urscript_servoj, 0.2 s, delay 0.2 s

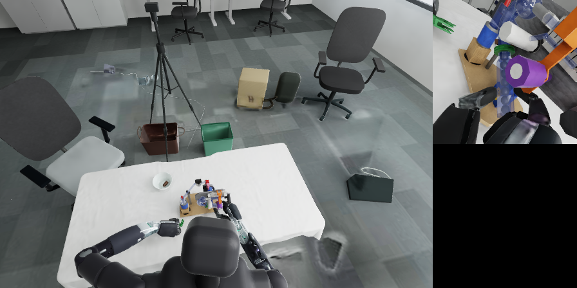R joints -20 -18 22 -89 28 -5 -7, 392 -50 94, 53 82 -22, 75 -34 57, 24, tips 17 18 127, 21 72 146, 6 38 86, -11 34 83, -29 33 81. L joints -41 55 -59 -101 -103 -21 19, 295 156 66, 46 -36 -81, -33 -92 22, 15, tips -34 15 128, -32 64 144, -11 34 84, 6 36 82, 22 39 80. Camera -67 -34 1186, 63 -3 -78, -5 -100 0
servoj([-0.3473, -0.3200, 0.3863, -1.5493, 0.4868, -0.0910, -0.1237]) # right
rq_move(195) # right
set_thumb([0.017, 0.018, 0.127]) # right
set_index([0.021, 0.072, 0.146]) # right
set_middle([0.006, 0.038, 0.086]) # right
set_ring([-0.011, 0.034, 0.083]) # right
set_little([-0.029, 0.033, 0.081]) # right
servoj([-0.7154, 0.9604, -1.0323, -1.7651, -1.8026, -0.3722, 0.3385]) # left
rq_move(216) # left
set_thumb([-0.034, 0.015, 0.128]) # left
set_index([-0.032, 0.064, 0.144]) # left
set_middle([-0.011, 0.034, 0.084]) # left
set_ring([0.006, 0.036, 0.082]) # left
set_little([0.022, 0.039, 0.080]) # left

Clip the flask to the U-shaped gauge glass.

rq_move(255) # right
servoj([-0.6609, 0.7837, -0.8903, -1.8273, -1.5731, -0.2174, 0.2355]) # left
rq_move(255) # left
